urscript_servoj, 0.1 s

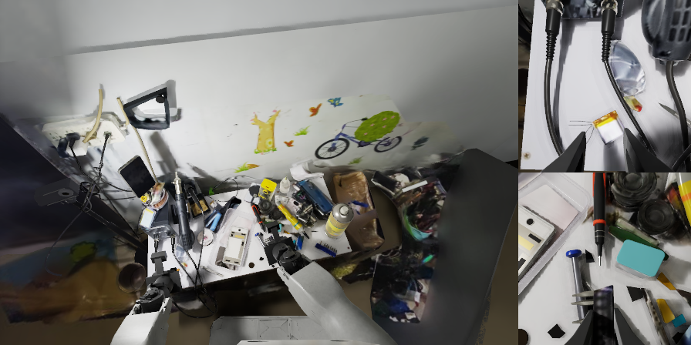R joints 6 -11 37 77 -18 -28 -15, 418 4 74, 55 22 -81, 36 -93 0, 16. L joints -30 16 1 -90 26 25 -11, 316 368 76, 54 13 -83, 20 -98 -2, 30. Torso joints -349. Base. Camera 161 59 1023, 51 0 -86, -1 -100 0
servoj([0.1126, -0.1877, 0.6398, 1.3437, -0.3152, -0.4881, -0.2561]) # right
rq_move(210) # right
servoj([-0.5304, 0.2851, 0.0106, -1.5625, 0.4530, 0.4341, -0.1877]) # left
rq_move(171) # left
set_torso([-0.349])
set_base([0.000, 0.000, 0.0000])

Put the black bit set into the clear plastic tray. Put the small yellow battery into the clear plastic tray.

servoj([0.0625, -0.1822, 0.6966, 1.2949, -0.2931, -0.5021, -0.2006]) # right
rq_move(255) # right
servoj([-0.5322, 0.3266, -0.0193, -1.5574, 0.4402, 0.4358, -0.1285]) # left
rq_move(162) # left
set_base([0.000, 0.000, 0.0002])
